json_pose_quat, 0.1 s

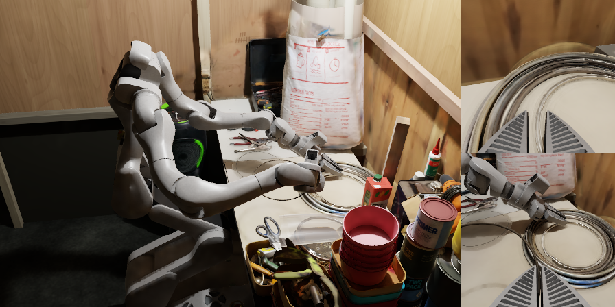R 408 -217 200, 29 72 -63, 93 -37 0, 4. L 627 52 24, 79 -21 -57, -25 -97 0, 22. Base. Camera -46 -1510 1237, 11 82 -56, 99 -13 0
{"right": {"position": [0.408, -0.217, 0.200], "rotation": [0.243, -0.747, -0.506, -0.356], "gripper": 0.004}, "left": {"position": [0.627, 0.052, 0.024], "rotation": [0.059, 0.879, -0.114, 0.458], "gripper": 0.022}, "base": [0.000, 0.000, 0.000]}

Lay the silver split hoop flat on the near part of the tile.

{"right": {"rotation": [0.243, -0.748, -0.506, -0.356], "gripper": 0.000}, "left": {"position": [0.627, 0.052, 0.020], "rotation": [0.059, 0.879, -0.114, 0.459]}, "base": [0.000, 0.000, 0.001]}
